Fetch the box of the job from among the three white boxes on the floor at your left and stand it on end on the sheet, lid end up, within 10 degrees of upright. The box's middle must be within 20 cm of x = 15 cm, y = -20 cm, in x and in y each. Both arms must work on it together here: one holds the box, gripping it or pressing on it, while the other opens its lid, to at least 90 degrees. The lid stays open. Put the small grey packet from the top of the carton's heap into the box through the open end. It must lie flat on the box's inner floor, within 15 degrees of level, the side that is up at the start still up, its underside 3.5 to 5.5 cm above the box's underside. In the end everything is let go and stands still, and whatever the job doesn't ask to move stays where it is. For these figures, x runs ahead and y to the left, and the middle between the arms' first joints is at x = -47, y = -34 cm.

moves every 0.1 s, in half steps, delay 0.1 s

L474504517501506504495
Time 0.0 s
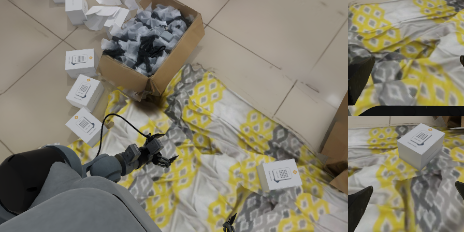C570 R561741234548558566580503440102e476666116 L496743303568560543555497417101e372665227

L450508532501510510495
L435512545506512514500
L457508528503508509500e471478539
L457510528503508509500e473476538
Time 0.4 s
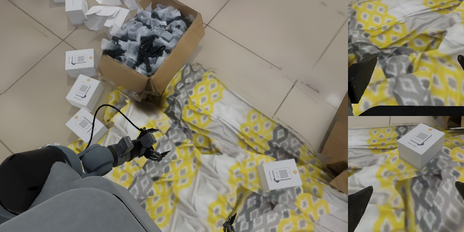C570 R561741234548558566580503440102e476666116 L488745309567563539549502413097e367662233

L447510532503510511500
L433512543503512514500
L456508529501508510500
L456510529503506509500
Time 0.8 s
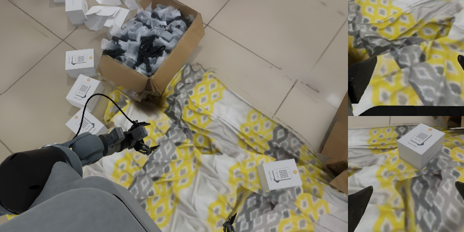C570 R561741234548558566580503440102e476666116 L478746316565567535542506410097e361657242

L447512529501510510500
L433514543504512513500
L456508529503508509500
L455510528501508510500
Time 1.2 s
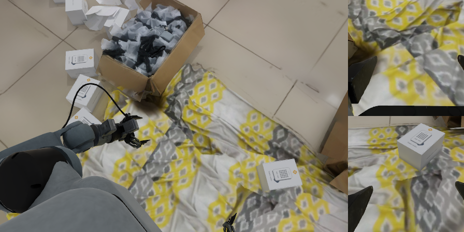C570 R561741234548558566580503440102e476666116 L468748322563571532535511407097e358652248

L447510532503510511500
L435512545506512514500
L456510527501508510500
L453510529501508510500
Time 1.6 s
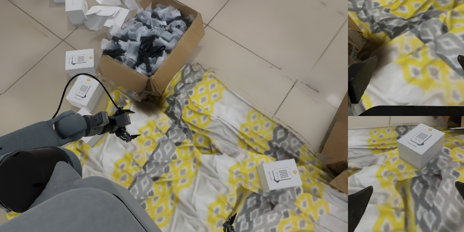C570 R561741234548558566580503440102e476666116 L458750328560575529527515405097e356647254

L446510534501510510500
L433512546504510513500
L455510528503508509500
L455510528501508510500
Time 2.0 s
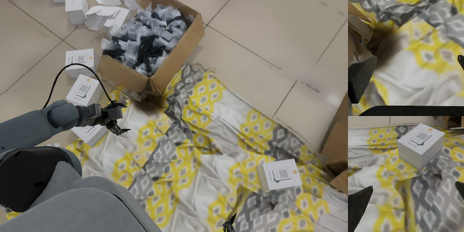C570 R561741234548558566580503440102e476666116 L449751335557578526520518404097e354643260

L445510532503510511500
L433510546504512513500
L453510527501508510500
L455508531503508511500
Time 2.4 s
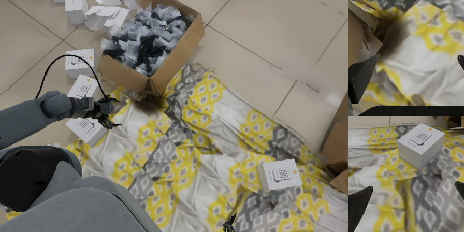C570 R561741234548558566580503440102e476666116 L439753341553581523511521403097e353639266

L446510531503512511500
L433510546504512513500
L452510528501506510500
L455510528503506509500
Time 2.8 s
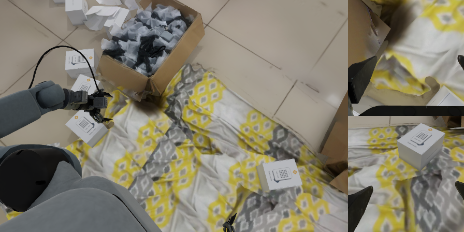C570 R561741234548558566580503440102e476666116 L429755348549585521502523403097e353636272

L446510531503510511500
L433512543503512514500
L455508531503508509500
L453508529503506509500
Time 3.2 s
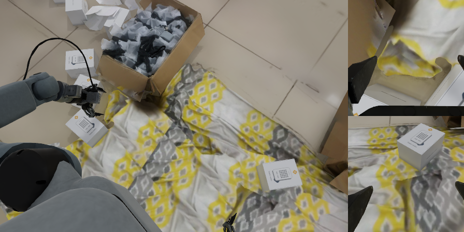C570 R561741234548558566580503440102e476666116 L419756354544588520493525403097e354634277

L446510534501510510500
L436512543503512514500
L456508529501506510500
L459508527501506507500
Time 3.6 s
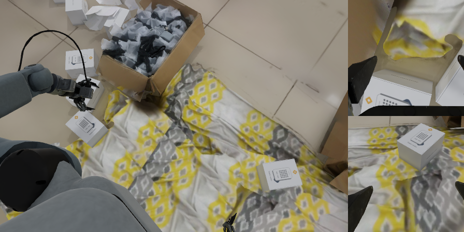C570 R561741234548558566580503440102e476666116 L409758361539590518485526405097e355633283

L449512536501510507500
L443512542501508510500
L442514543501506510500
L442516543503508509500
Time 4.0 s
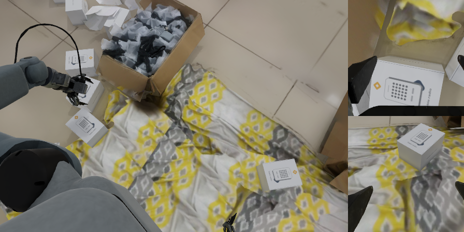C570 R561741234548558566580503440102e476666116 L400760368536592517478526406097e358633289

L447514541503506509500
L447514541503504509500
L449512542503506509500
L450512541501506507500
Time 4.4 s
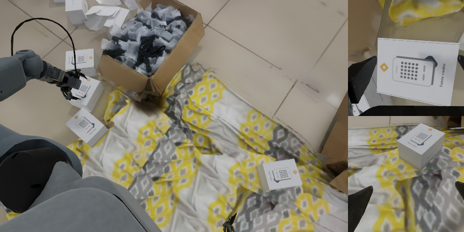C570 R561741234548558566580503440102e476666116 L390763376532593516471526408097e361634296

L469508525
L473506518501502504500
L474506517501502504500
L476504521501502504500
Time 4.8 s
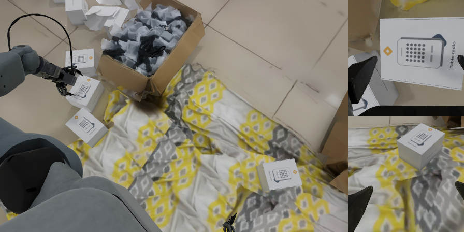C570 R561741234548558566580503440102e476666116 L384764381529594516468526409097e364636300

L480504517
L484504513500502503500
L486504511
L487502513500502503500
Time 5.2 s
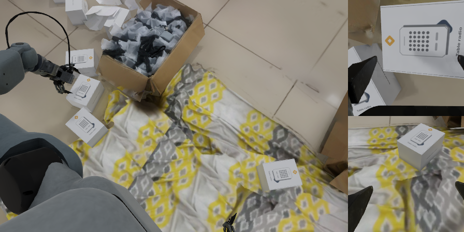C570 R561741234548558566580503440102e476666116 L381765384528595516466526409097e366638302

L486502511
L487502510501502501500
L490500507
L496500504
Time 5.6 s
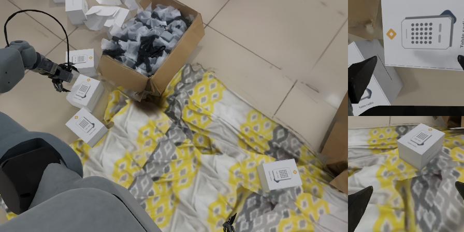C570 R561741234548558566580503440102e476666116 L378766386527595516464525410097e367639304

hold
hold
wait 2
L473514507503498511500
L450528515508498520500
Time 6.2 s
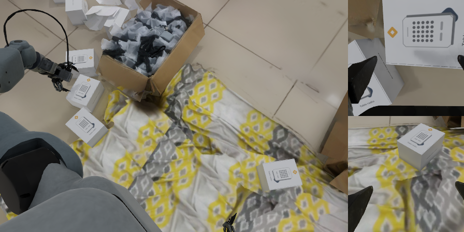C570 R561741234548558566580503440102e476666116 L377766387525595517464525410097e368640304

L453536515507498518500
Re521496487 L460540511506496514500
Re526496483 L479544510504496507500
L490550504
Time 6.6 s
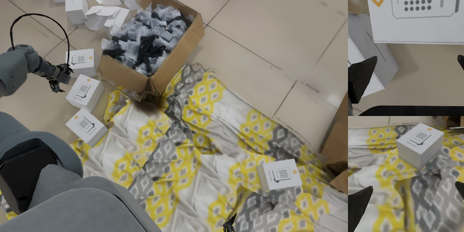C570 R561741233548558566579503439102e477666115 L368773389513597522462525411097e370644304

L500548503
L503544503
L511532500
L516524496
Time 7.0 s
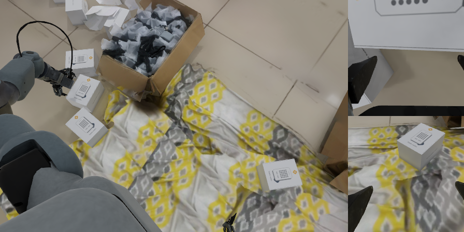C570 R561741234548558566580503440102e479666114 L368783389513597522462525411097e375653305

Re518496490 L523512494500502500500
Re518496490 L533506490
L547502485500506497500
L560498481499510496500
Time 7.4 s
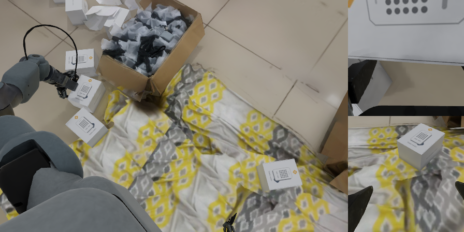C570 R561741234548558566580503440102e481666113 L372786388513597522462525411097e375654304

L568498478499514496500
L575498476499516496500
L577500472499518496500
L575498471499520496500
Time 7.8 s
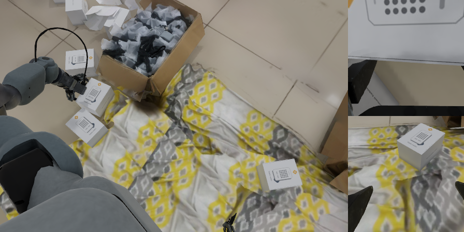C570 R561741234548558566580503440102e481666113 L385786383517597519454525415097e372652303

L548498480500514497500
L548500478499514499500
L555500471497518497500
L550500476497514497500
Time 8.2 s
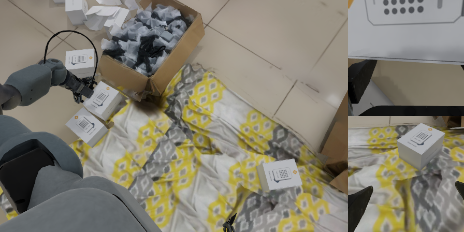C570 R561741234548558566580503440102e481666113 L396785379520596517446525420097e371650303

L545500472499512499500
L554500466499514499500
L545500472497512497500
R494508511494488497460 L544500468497508497500
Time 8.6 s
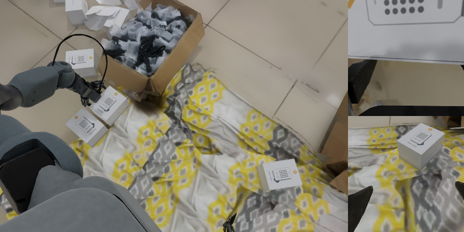C570 R561741234548558566580503440102e482666113 L406785374523596514439525425097e371649303

R487514524490474496460 L551500461497508497500
R491512517493480496460 L544500465499506496500
R493514516493482496460 L541500465
R483520523490474496460 L546500455497500497500
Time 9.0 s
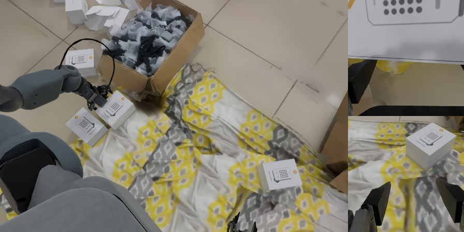C570 R560743237541560569587498450054e489667111 L413785368524596512436526427097e370648302

R491512517492480497460 L544498462
R491512517492480497468 L543500461497498497500
R486516523489474494482 L547500456499494499500
R493512516492482494500 L543500458497496497500
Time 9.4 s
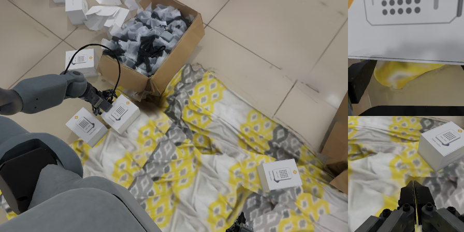C570 R557745241531563571594493465002e498668111 L421785361525596512438525426097e369648300

R491514517493480496500 L544498459496496496500
R484520521490474496500 L550498456497492497500
R493514516492480497500 L545498461499494496500
R491512517492482497500 L546498458496496496500
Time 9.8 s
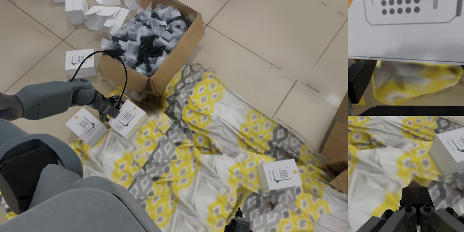C570 R555748245522567571597489481000e508670112 L429786353526596512441525423097e368649298

R489516520490476496500 L551500455497492497500
R490512518493480496500 L550498459497494497500
R493514516492482494500 L555498456496496496500e503512494
R487518518490478496500 L558498459497492497500
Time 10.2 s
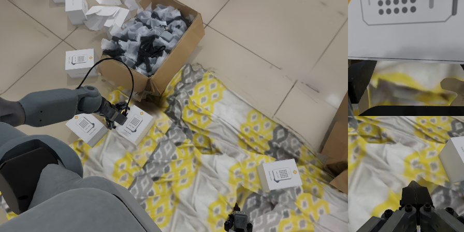C570 R553750248515570570599486494000e516672113 L437786346527596511445525420097e367651296

R493514518492478497500e554506517 L558498457497494494500
R494514517493480496500e552504519 L561498457496494496500
R491514517492478494500 L561498459497492497500
R489514517490478496500 L565496458497494494500
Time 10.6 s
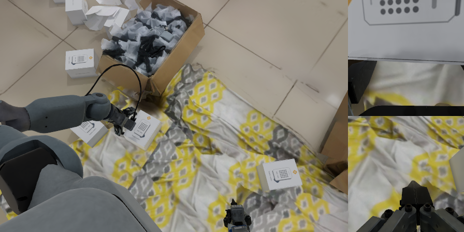C570 R551753252505574567598483512000e527673117 L448786338527596511451524416097e369656293

R493514518490480496500 L562496458496494496500
R491516517490478496500 L567496459497492497500
R491514517492478494500 L567496462497492494500
R494514517492480494500 L568496461496494496500
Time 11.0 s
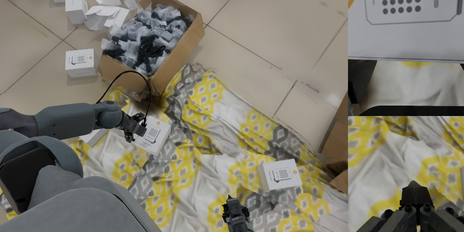C570 R548756256497578563594481529000e536675123 L460786330529595511456523413097e372662290

R490516518490478496500 L565498464497494497500
R493516518492480497500 L570496465497494494500
R494514520493480496500 L567496465496498496500
R490516518492478494500 L568496469
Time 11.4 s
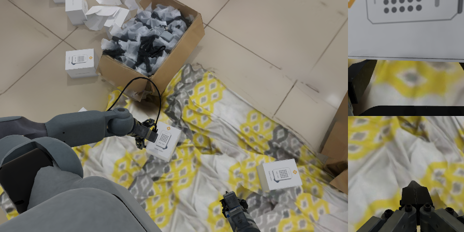C570 R547758259490582557588481544000e544677130 L472786323530595510461522411097e376670288

R489514520492478497500 L568496472497500497500
R491512520492480497500e517518543 L569496471496502496500
R494514520492478494500e515520544 L571498472497506494500e538538490
R490514521493480496500 L567498474499506496500e540538489
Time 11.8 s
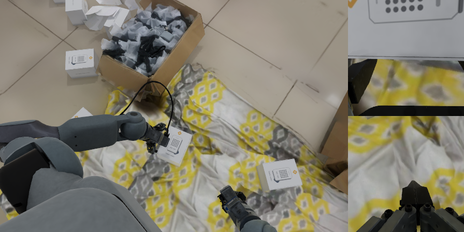C570 R545761262484586549579481558000e549679138 L485786318532595508460521411097e383677287

R491514520492480497500 L567500471497508497500
R490514521490478496500 L568498472497510497500
R493514521492480494500 L565498475497510497500
R491514520493478496500 L565500472496510499500
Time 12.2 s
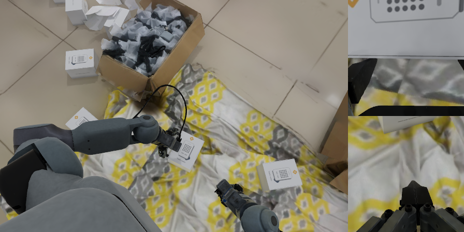C570 R543763267480589541569483571000e554682147 L499786312534594505455521413097e391683287

R491514517492478497500 L562500472496512499500e547530493
R494512517493482496500e505512545 L558498473497510497500e542528489
R497510511494488497500e498512530 L537498483497504497500
R496506504 L528500486499506499500
